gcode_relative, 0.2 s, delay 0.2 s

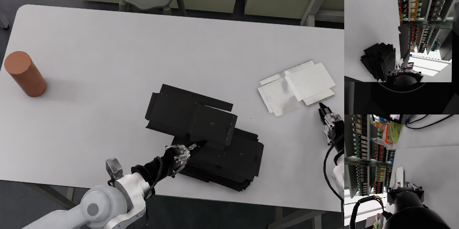R 641 -423 29, 87 28 -42, -36 -24 -90, 24. L 443 -92 179, 65 -72 -25, 30 -6 95, 0. Camera 141 -54 1117, 36 5 -93, 14 -99 0

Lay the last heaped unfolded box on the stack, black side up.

T1 G91 G1 X0.0 Y0.0 Z0.0 A0.0 B0.0 C0.0 S23.7
T2 G91 G1 X-6.9 Y-2.8 Z-1.6 A-0.5 B-0.4 C-1.8 S0.0
